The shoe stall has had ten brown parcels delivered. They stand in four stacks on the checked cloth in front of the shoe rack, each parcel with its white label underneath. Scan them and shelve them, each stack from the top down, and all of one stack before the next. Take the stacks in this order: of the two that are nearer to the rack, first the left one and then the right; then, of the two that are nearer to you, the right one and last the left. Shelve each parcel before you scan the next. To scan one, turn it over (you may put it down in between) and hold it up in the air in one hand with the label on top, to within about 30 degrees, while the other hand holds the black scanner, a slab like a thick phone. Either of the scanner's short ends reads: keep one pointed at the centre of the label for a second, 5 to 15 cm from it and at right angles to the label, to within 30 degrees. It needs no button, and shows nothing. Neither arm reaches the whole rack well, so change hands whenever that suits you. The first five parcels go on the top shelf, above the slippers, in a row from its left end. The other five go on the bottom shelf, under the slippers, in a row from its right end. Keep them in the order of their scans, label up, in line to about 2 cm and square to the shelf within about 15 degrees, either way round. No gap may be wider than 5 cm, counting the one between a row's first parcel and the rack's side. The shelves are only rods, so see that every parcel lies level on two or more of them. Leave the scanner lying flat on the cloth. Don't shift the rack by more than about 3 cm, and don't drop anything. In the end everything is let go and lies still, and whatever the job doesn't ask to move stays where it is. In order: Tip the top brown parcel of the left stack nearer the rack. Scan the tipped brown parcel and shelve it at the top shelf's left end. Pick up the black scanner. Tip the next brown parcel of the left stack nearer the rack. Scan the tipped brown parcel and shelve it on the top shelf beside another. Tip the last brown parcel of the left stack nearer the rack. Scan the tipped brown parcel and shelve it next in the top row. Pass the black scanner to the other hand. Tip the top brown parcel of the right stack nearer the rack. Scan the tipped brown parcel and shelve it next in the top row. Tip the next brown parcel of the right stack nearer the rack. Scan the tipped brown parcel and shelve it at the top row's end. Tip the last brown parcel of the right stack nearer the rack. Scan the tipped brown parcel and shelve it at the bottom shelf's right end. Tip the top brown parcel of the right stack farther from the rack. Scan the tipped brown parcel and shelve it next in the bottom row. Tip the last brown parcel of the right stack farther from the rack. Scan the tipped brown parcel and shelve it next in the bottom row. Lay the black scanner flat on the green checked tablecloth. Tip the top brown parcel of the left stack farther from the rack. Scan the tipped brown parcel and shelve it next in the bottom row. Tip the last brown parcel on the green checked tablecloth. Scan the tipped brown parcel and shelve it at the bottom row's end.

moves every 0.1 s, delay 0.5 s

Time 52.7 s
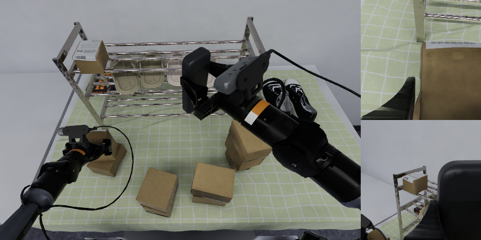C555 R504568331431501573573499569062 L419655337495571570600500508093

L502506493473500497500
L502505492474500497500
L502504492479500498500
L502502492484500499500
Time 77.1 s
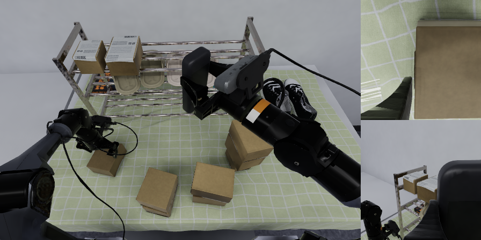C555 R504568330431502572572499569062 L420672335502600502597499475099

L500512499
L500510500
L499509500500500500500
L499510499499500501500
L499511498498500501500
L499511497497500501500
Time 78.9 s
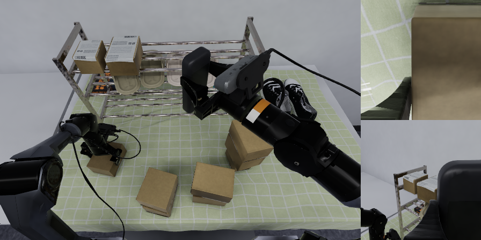C555 R504568330431502572572499569062 L419682331499599489597499475099

L500500500500500500495
L500500500500500500495
L500500500500500500495
L500500500500500500495
L500500500500500500495
L500500500500500500495
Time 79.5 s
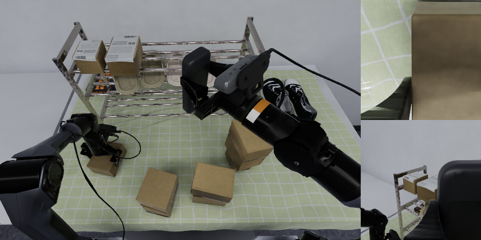C555 R504568330431502572572499569062 L419682330498599488597499475097

L500500500500500500495
L500500500500500500495
L500500500500500500495
L500495500502500499508
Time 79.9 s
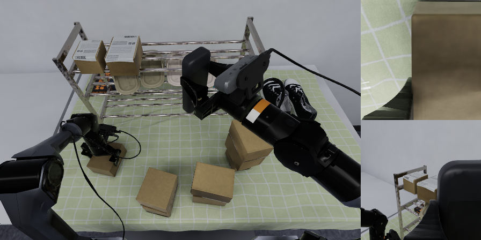C555 R504568330431502572572499569062 L419682330498599488597499475090

L500489501504500499500
L501478502509500498500
L501468503514500497500
L503467507520500497500
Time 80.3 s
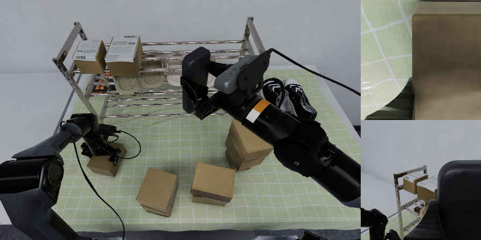C555 R504568330431502572572499569062 L419682330498599488597499475089

L504471512523500498500
L506477518526499499500
L508480522527499500500
L509480524527498500500
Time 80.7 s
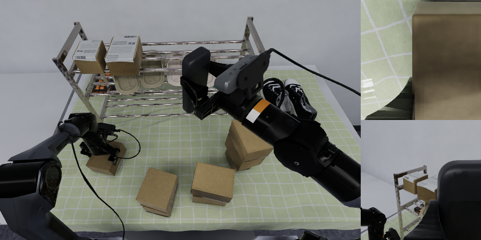C555 R504568330431502572572499569062 L419677330499600494597500475089

L511478524528498500500
L512475523528498499500
L512472522529499498500
L512469521529499498500
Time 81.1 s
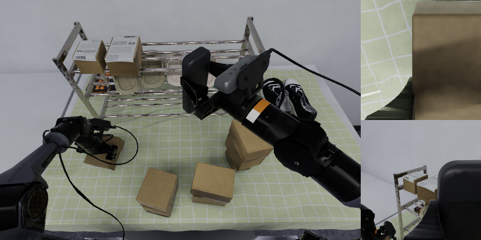C555 R504568330431502572572499569062 L421670333500599516597504475089

L512466519529499497500
L513470520528499496500
L511475521528499496500
L510490526526498495500
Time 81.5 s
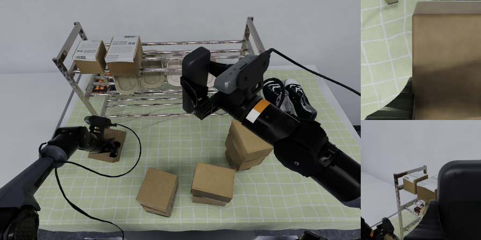C555 R504568330431502572572499569062 L425665338500591541597509478089

L508502529525497494500
L507512529523497493500
L506519526522496493500
L506518519521497493500
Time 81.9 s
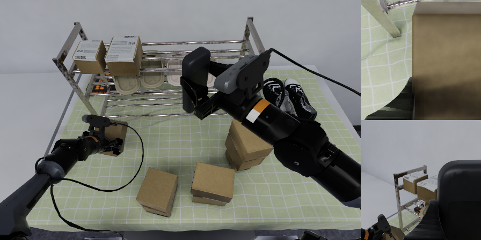C555 R504568330431502572572499569062 L428660342503578563597512481089

L505515514522498493500
L504509507522498493500
L505505503522498492500
L504503500519499494500
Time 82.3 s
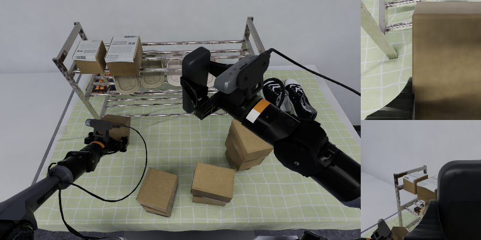C555 R504568330431502572572499569062 L431667349505564577599508487089

L504503499517499495500
L502504499512499497500
L501506498507500498500
L500509496
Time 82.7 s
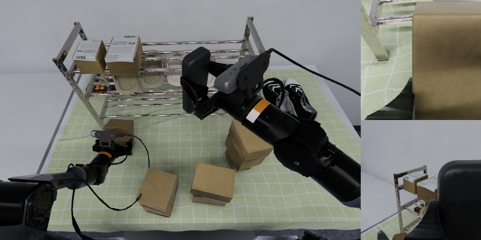C555 R504568330431502572572499569062 L432676350507550587599503490089

L499508496
L498509493498500501500
L498511490496500501500
L498513488495500501500
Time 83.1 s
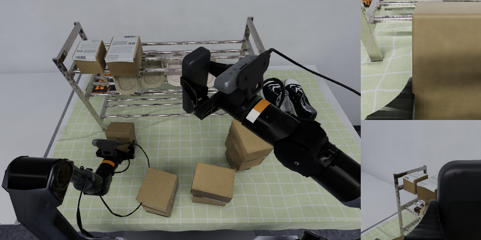C555 R504568330431502572572499569062 L434679351508537592600500491089

L498514487494500502500
L498514486494500502500
L498515485493500502500
L498514486493500501500
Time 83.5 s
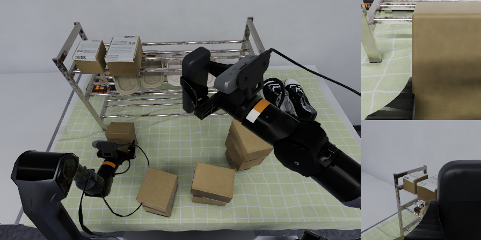C555 R504568330431502572572499569062 L434679351509535593600498491089

L498513488494500501500
L498513489494500501500
L498512489494500501500
L498512490495500501500
L498511490495500501500
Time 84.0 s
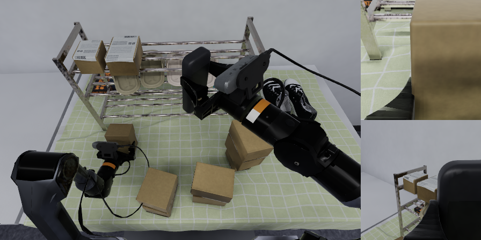C555 R504568330431502572572499569062 L434680350509536593600499491089

L498510492495500501500
L499508494496500501500
L499505496
L500504498
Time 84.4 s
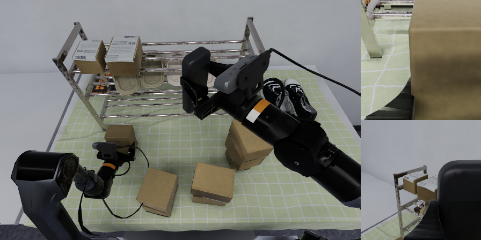C555 R504568330431502572572499569062 L434680349509537593600499491089

L500503498
L500503498499500500514
L499504498498499500510
L499501500500499500506
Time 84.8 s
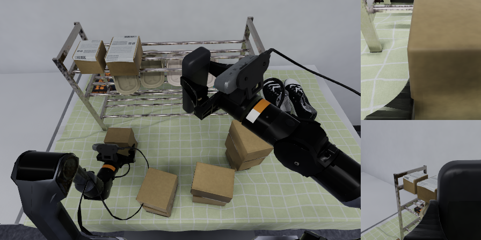C555 R504568330431502572572499569062 L434681348509539592600499491089

L499489507505499500500
L500486509507500500500
L500487509506500500500
L500488508503500500500
